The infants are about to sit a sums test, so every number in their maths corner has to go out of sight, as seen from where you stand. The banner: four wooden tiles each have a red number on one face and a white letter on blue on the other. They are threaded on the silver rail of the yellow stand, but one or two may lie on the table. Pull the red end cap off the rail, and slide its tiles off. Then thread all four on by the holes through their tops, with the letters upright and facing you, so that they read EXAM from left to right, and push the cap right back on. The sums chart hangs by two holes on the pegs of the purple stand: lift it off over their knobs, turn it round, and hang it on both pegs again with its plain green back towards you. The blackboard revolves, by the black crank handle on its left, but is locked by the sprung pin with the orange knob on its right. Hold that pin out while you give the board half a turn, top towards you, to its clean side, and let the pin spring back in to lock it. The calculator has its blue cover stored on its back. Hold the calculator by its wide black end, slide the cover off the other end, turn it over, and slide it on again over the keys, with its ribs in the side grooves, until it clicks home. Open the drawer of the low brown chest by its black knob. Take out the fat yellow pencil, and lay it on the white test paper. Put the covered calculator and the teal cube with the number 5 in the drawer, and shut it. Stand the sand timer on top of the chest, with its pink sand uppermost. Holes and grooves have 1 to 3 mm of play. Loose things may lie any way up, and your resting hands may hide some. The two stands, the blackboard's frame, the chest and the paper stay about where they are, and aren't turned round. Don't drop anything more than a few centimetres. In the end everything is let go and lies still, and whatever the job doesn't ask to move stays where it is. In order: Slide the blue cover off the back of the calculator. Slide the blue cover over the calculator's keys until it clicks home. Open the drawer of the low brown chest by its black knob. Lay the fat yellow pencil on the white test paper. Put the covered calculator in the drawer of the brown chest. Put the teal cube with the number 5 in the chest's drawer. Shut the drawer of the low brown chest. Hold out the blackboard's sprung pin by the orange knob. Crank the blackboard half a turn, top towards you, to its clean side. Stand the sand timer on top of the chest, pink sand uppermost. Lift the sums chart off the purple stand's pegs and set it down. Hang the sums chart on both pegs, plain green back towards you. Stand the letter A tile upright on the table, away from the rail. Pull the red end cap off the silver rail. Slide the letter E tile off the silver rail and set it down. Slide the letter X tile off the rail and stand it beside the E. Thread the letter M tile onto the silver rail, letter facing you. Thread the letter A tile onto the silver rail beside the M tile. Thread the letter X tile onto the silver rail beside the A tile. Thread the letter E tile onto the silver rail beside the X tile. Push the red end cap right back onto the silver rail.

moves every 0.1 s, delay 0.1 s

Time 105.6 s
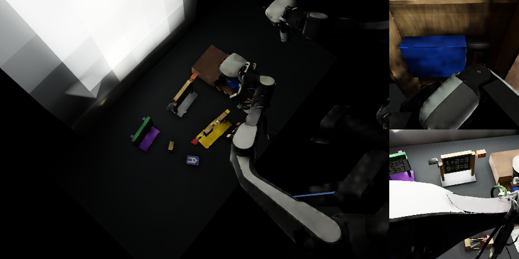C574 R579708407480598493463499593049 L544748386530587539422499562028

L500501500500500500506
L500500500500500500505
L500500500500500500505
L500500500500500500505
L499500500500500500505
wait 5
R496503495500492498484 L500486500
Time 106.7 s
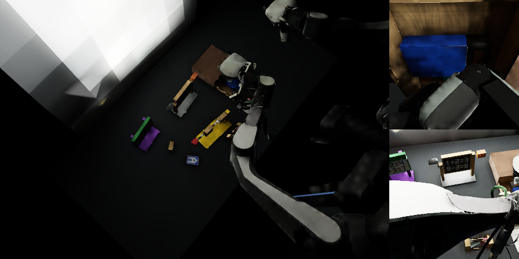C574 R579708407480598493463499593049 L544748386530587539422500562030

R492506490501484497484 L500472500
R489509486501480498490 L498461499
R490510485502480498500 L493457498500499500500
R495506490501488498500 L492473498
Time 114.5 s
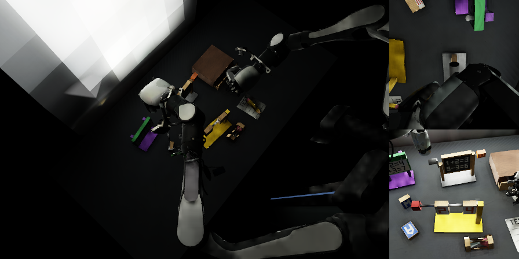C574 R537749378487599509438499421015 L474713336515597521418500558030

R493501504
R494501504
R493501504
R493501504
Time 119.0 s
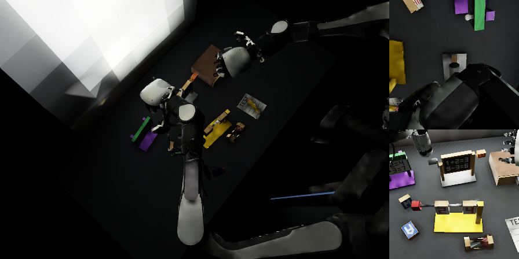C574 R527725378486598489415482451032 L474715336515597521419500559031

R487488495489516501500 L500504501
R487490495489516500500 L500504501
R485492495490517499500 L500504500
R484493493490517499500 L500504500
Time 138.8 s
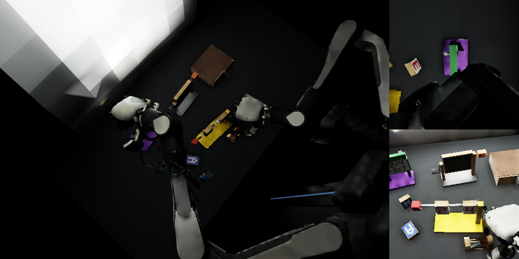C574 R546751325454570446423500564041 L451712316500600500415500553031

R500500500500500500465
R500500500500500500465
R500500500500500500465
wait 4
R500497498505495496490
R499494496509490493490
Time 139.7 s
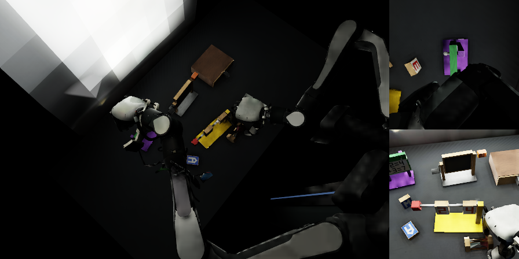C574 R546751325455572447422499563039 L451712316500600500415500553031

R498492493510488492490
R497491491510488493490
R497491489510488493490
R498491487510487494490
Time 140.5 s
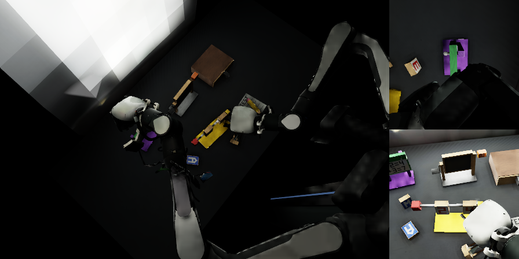C574 R544746323487594468406499534039 L451712316500600500415500553031

R494493487511488497490
R493493488512488498490
R492493489512488498490
R492493490513488498490
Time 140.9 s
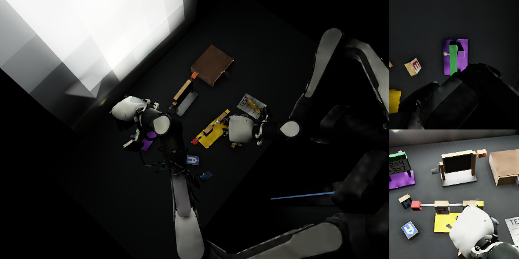C574 R542743319498599486401499514039 L451712316500600500415500553031

R493494489513488499490
R494495488512488500490
R496495488512488500490
R497496488513488501490
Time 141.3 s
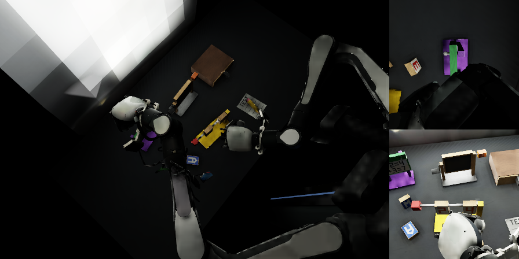C574 R540741316499600503400499499039 L451712316500600500415500553031

R498497488513488502490
R498497487513488502490
R500498488513488502490
R500498488513488503490
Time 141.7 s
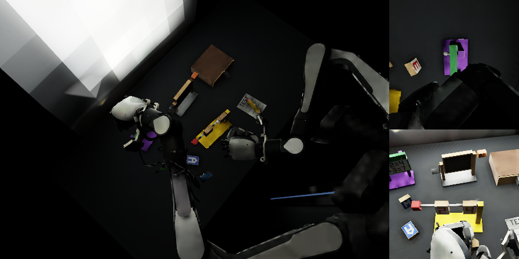C574 R539739312495597523402499481039 L451712316500600500415500553031

R501499488512488503490
R502499488512488504490
R502484497508494502490
R502470504502499499490
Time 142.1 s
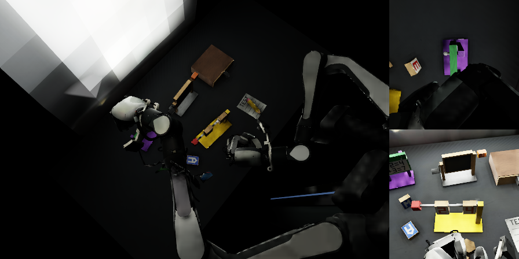C574 R539738309486591539406500466039 L451712316500600500415500553031

R501459522501504498490
R503457539504507498490
R505466544505509497490
R505474540504508497490
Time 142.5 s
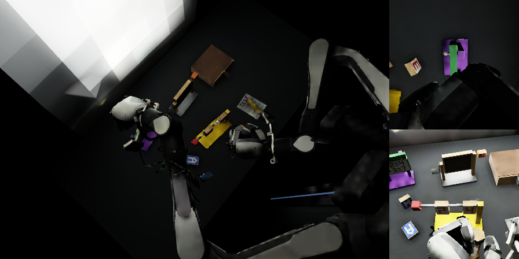C574 R541724319495590543404508472039 L451712316500600500415500553031

R503477536504507498490
R500481537504507499490
R498486539505507500490
R497488540505507500490
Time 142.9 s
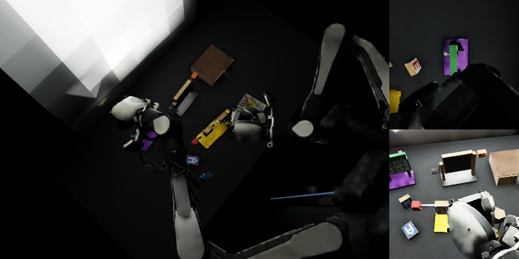C574 R542718331501588547403511480039 L451712316500600500415500553031

R494492540505508500490
R491494541505508501490
R490495541506507501490
R489497541506507502490
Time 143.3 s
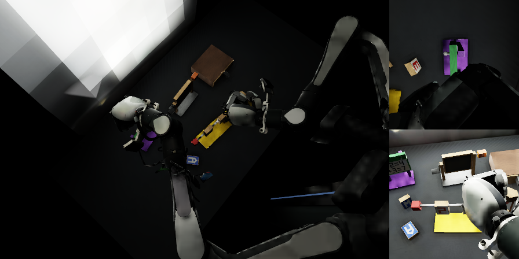C574 R540716345505585553401513489039 L451712316500600500415500553031

R488498541505507503490
R488499540505507503490
R489500540506507502490
R488500540506506502490
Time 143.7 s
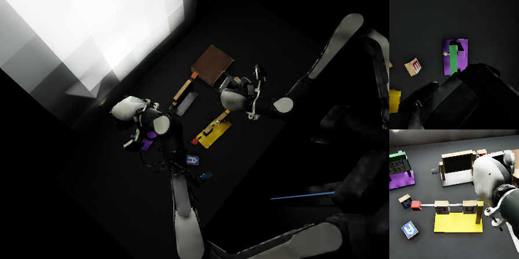C574 R535715359508581558401510498039 L451712316500600500415500553031

R488500540505506503490
R488500540505506503490
R489500540506505503490
R489501540506505503490
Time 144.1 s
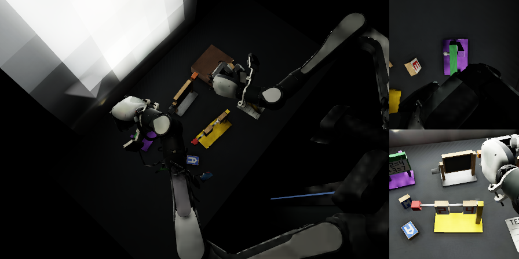C574 R529716375509577563400506507039 L451712316500600500415500553031

R489503540505505503490
R489503540505505503490
R491502531505504502490
R492505525504503501490
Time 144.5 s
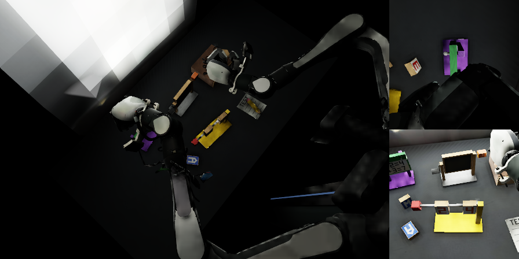C574 R526717388510574567401502513039 L451712316500600500415500553031

R493507522503502502490
R495506514
R498508508
R499511504
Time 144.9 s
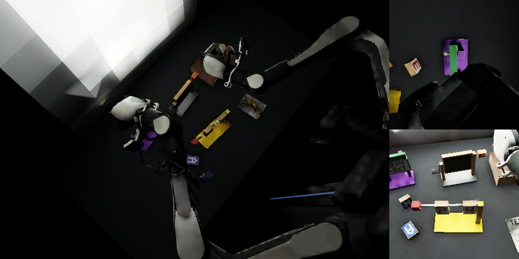C574 R524720396510572569401499515039 L451712316500600500415500553031

R499513502501500500490
R499511501
R498507500
R499506500
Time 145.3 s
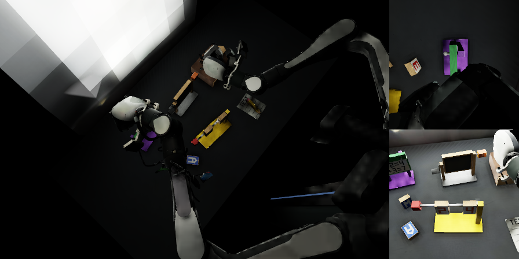C574 R524725396511572569401500515039 L451712316500600500415500553031

R499506500
R499506500
R500507500
R500505500
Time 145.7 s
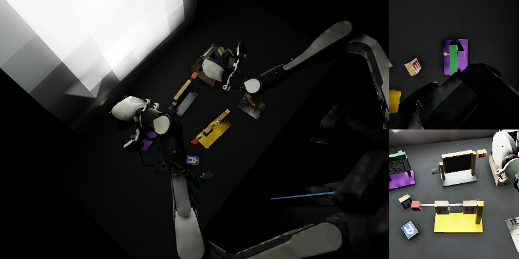C574 R524726396510571570401499515039 L451712316500600500415500553031

R501505500
R501505499
R501505499
R501504499
R501504499
R501504499
R501504499
R501504499
R501503499
R501503499
R501503499
R501503500
R501503500
R501502499
R501502500
R501502500
R501502500
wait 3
R501502500
hold
R501502500500500499525
R501502499500500499525
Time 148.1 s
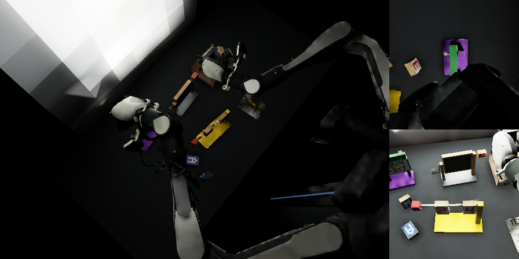C574 R523726396509570571401498515039 L451712316500600500415500553031

R501502500500500499520
R497490502504500501511
R497491502503500502508
R497491501502500501506
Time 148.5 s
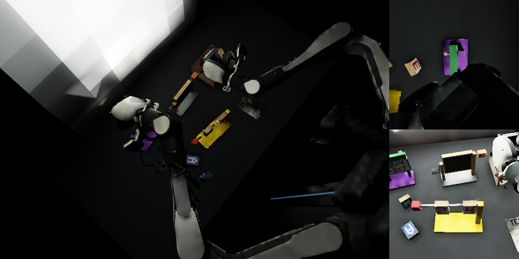C574 R525729396511572568401501515051 L451712316500600500415500553031

R497493501502500501505
R498495501501500501505
R499497501
R499498500
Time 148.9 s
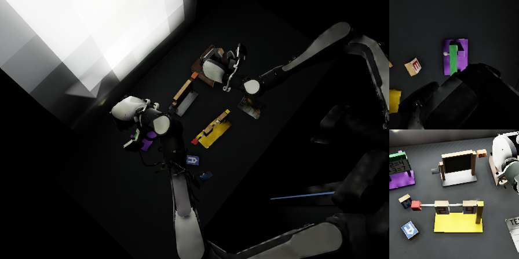C574 R524728396511572569401501515052 L451712316500600500415500553031

hold
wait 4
R497486499 L500500501493499504496
R495472498 L500501502487498508500
R497463495499501502500 L502501506485498509500
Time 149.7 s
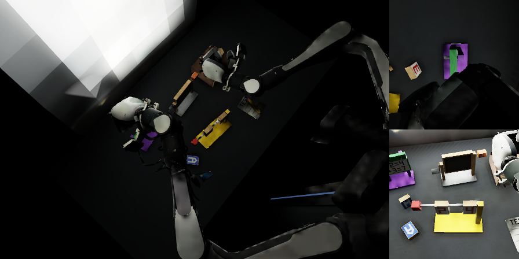C574 R523725395511571569401501515053 L450712314496600494414500552031

R504462495497503503500 L505502510485499508500
R516474498492508505500 L506503510485499508500
R525484503489512508500 L505505508485499508500
R530491507488513508500 L504513506488500507500
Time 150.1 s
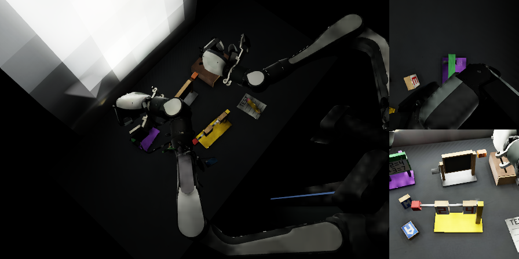C574 R525713394511577563402496522053 L450712316485595474413500550031

R531494509488513507500 L503521505491500505500
R531495509488513507500 L502525501494500503500
R530494509489513508500 L500526498497500501500
R530495509489514508500 L499525497
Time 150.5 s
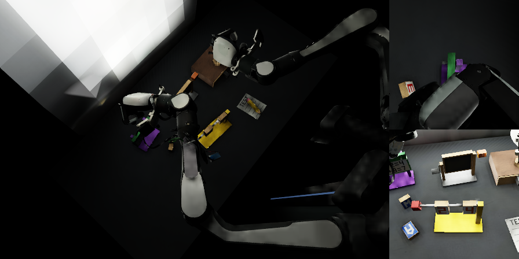C574 R537711396512588547409491540053 L450719317479591464413500550031

R530496510489514508500 L498524495
R530496510489514508500 L498515496
R531496510490514508500 L500506499
R532496509490514508500
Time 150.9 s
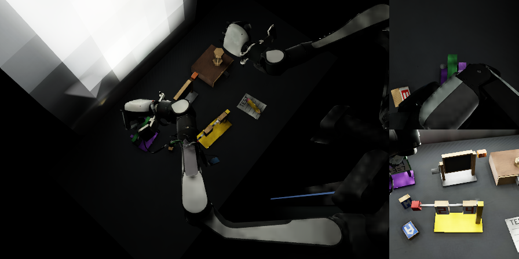C574 R547710399508595530419489558053 L449727315479590462413500549031

R532496509490514508500
R532497509489514508500
R532497509489514508500
R532497509490515509500
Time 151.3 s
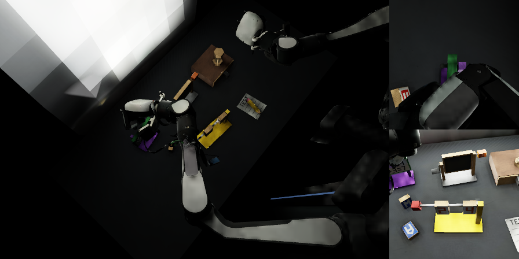C574 R559709402501599514432491573053 L449727315479590462413500549031

R532497509491515509500
R530498508491513507500
R526498507492511506500
R521499506494510506500
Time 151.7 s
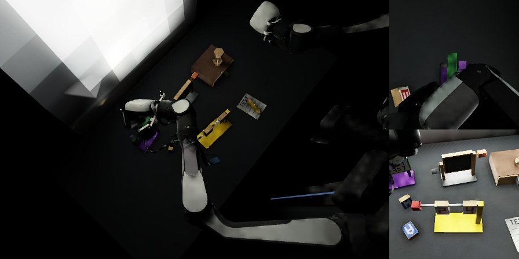C574 R569708404491600501448494585053 L449727315479590462413500550031

R513500504497506504500
R511500502497504502500
R510500501496504503500
R509500501497505503500
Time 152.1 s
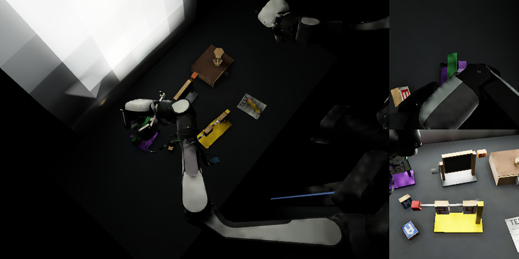C574 R575708406486599497455496589053 L449727315479590462413500550031

R510500502497505502500
R509501501497504502500
R509500502497504503500
R509500502497504503500
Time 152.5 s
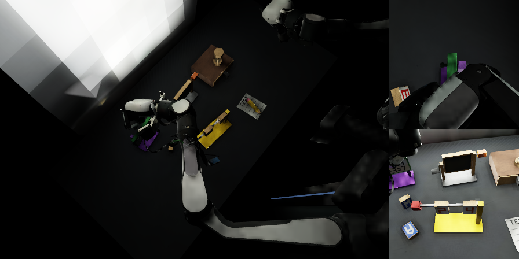C574 R578708406482598494461499592053 L449727315479590462413500550031

R506500501498503502500
R502501500
hold
hold
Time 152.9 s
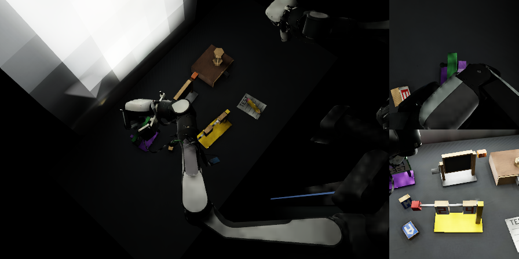C574 R579708407480598493464499593053 L449727315479590462413500550031

hold
L500500500500500500469
L500500500500500500469
L500500500500500500484
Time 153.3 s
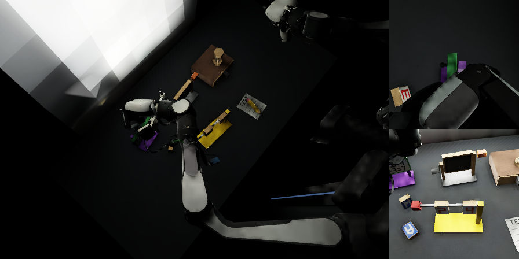C574 R579708407480598493464499593053 L450727315479590462413500549011

L499500500500500500494
L499500500500500500494
L500500500500500500494
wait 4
L500499500
L500497500
L500498500
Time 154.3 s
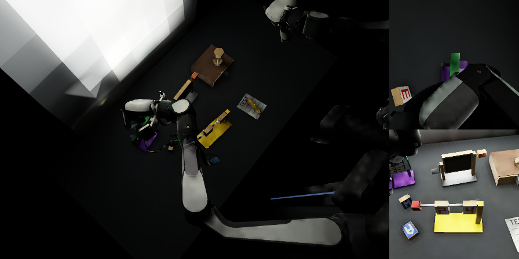C574 R579708407480598493464500593053 L450727315479590462413501549011

L501498500
L505499497
L510499494
L515499490
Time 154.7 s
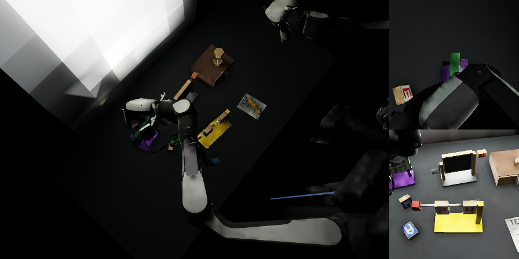C574 R579708407480598493464500593053 L451726315479590463413500550011

L519500489
L521493482500503498494
L520485474500506497494
L510487478500504498494
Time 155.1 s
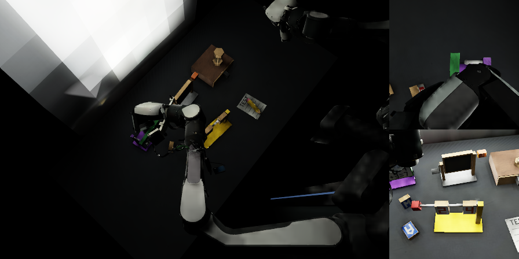C574 R579708407480598493464500593053 L459725311479591464415502553011

L495486474500507497494
L488484470500513494494
L479485466502515493494
L471488464502515494494
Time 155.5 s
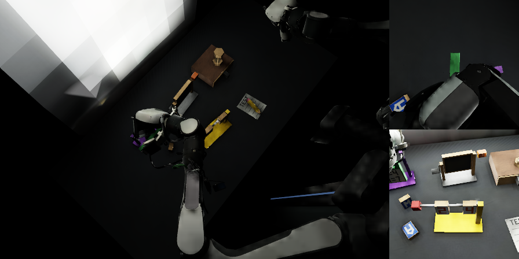C574 R579708407480598493464500593053 L459721304480592467426508567011

L467493463502515496494
L466496465504515497494
L467500468504516499494
L469503470503515500494
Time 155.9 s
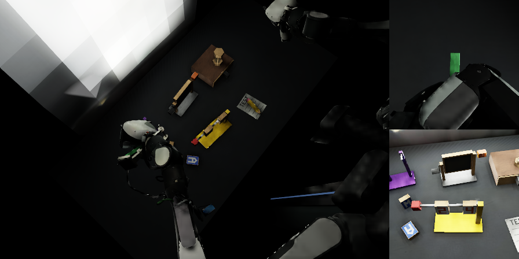C574 R579708407480598493464500593053 L447719293477595478449508585011

L472505475502516501494
L476507480502516500494
L478508482500518501494
L477508482497520503494
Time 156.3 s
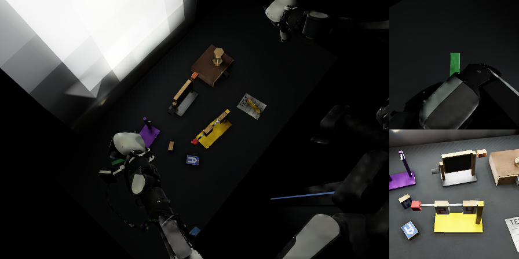C574 R579708407480598493464500593053 L440721287473595487468504595011

L479510484498518502494
L480511486499518502494
L484513488500519502494
L485514488499519503494
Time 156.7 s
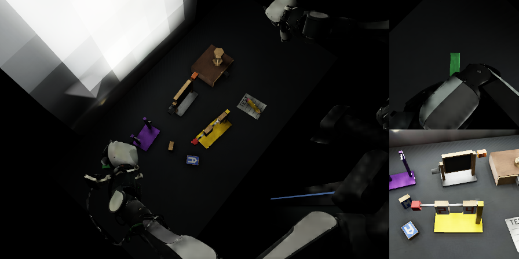C574 R579708407480598493464500593053 L432723282467594495494503600011

L487517486499518503494
L487517486501518504494
L489521486501517504494
L492525486501515505494
